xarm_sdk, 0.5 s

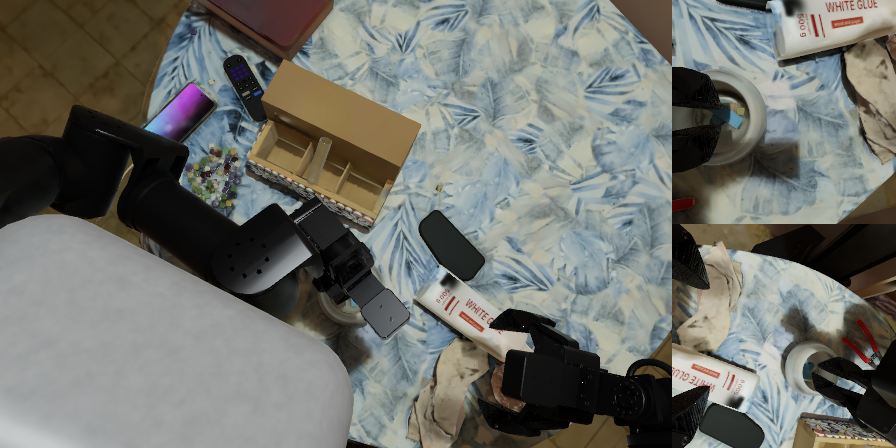R 279 -225 183, -21 36 -91, 87 50 0, 92. L 240 -25 73, -4 -25 -97, -99 16 0, 14. Camera 187 -37 917, 13 12 -98, 67 -74 0
right.set_servo_cartesian([278.5, -225.4, 182.6, 179.8, -24.7, 120.1])
right.set_gripper_position(850)
left.set_servo_cartesian([240.1, -25.4, 72.7, -179.9, -14.9, -99.1])
left.set_gripper_position(130)

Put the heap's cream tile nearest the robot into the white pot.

right.set_servo_cartesian([278.6, -225.4, 182.5, 179.8, -24.7, 120.0])
right.set_gripper_position(846)
left.set_servo_cartesian([225.6, 42.8, 104.9, -180.0, -22.8, -82.7])
left.set_gripper_position(119)
